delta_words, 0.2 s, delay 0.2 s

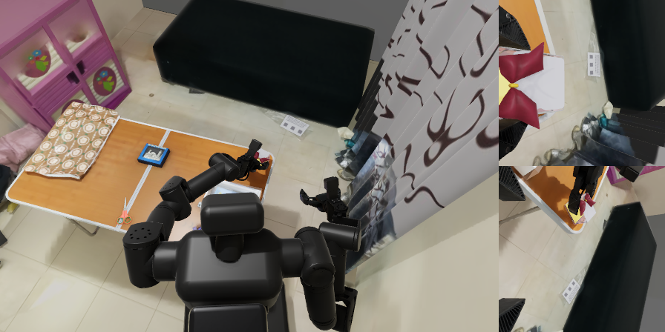R 296 1092 568, -20 58 79, 97 -2 26, 108. L 80 1255 803, 41 68 61, 83 0 -56, 80. Camera 1293, 2 85 52, 100 -2 0

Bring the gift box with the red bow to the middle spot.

L right 2 up 39 away 4 tipaway 1 tipright 1 close 8
